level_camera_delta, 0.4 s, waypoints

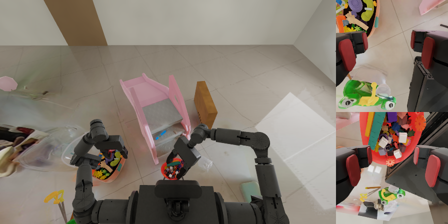R 33 1105 361, -34 92 -18, 56 4 -83, 106. L -406 1102 458, -2 100 1, 100 2 -1, 106. Camera 1623, -1 77 63, 100 1 0

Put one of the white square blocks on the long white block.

R513510488490501506499 L500500500500500500500
